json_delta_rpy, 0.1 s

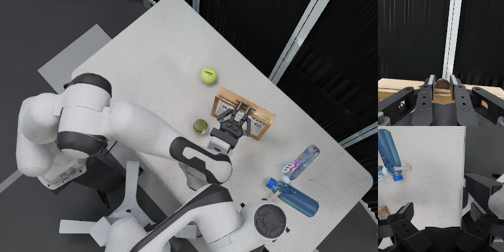R 302 -380 344, 2 1 -100, -100 0 -2, 85. L 575 -119 231, 96 29 -1, 29 -95 9, 23. Camera 175 -276 1430, 18 19 -97, 73 -68 0

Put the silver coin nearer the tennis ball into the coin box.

{"left": {"grip": 0.05}}
